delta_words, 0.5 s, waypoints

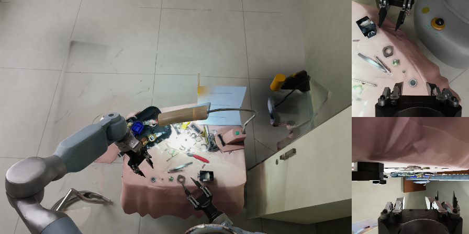R 59 1215 332, -59 11 80, -80 -1 -59, 45. L -110 1205 375, 36 88 -29, -63 0 -78, 49. Camera 1289, 1 88 47, 100 -1 0

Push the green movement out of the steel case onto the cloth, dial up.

R right 8 down 12 near 1 tipnear 1 cw 1 tipright 2 open 1 L right 0 tipaway 0 open 1
